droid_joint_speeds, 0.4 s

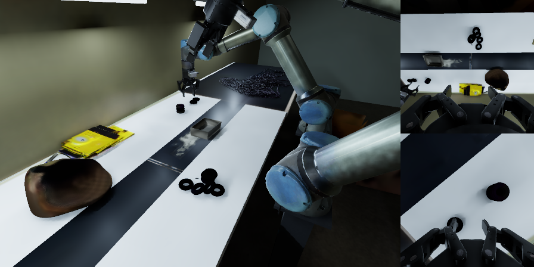R joints 81 -51 75 -115 -90 30, 741 -246 73, 1 0 -100, 62 78 1, 64. L joints 72 -127 113 -103 -83 -16, 367 313 420, 47 -2 -88, 1 100 -2, 87. Camera 67 858 536, 41 -76 -50, -88 -47 0

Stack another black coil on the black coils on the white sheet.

[-0.13, 0.05, 0.04, -0.09, 0.00, 0.40, 0.27, 0.00, 0.00, 0.00, 0.00, 0.00, 0.00, 0.00]
